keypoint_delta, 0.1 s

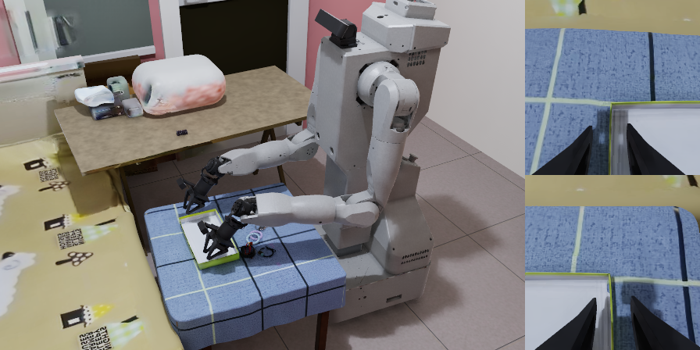R -299 1259 1601, -59 76 -27, -37 4 93, 33. L -193 1252 1336, -61 75 -24, -37 -1 93, 32. Camera 1322, 0 56 83, 100 0 0

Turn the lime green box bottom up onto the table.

R498498495497499505500498497 L497504496505502498501503506
